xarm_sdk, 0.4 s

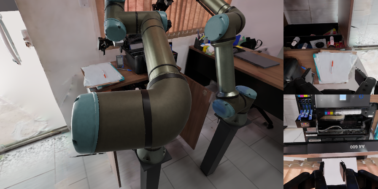R 729 -101 733, 45 2 -89, -6 100 0, 35. L 377 363 637, 49 0 -87, 0 100 0, 88. Camera -416 548 944, 73 -33 -59, -41 -91 0
right.set_servo_cartesian([729.2, -100.7, 732.8, -179.8, 27.0, -176.6])
right.set_gripper_position(336)
left.set_servo_cartesian([377.1, 362.9, 637.2, 179.9, 29.3, -179.8])
left.set_gripper_position(850)

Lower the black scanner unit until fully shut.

right.set_servo_cartesian([744.6, -96.5, 712.6, -179.8, 25.8, -176.6])
right.set_gripper_position(338)
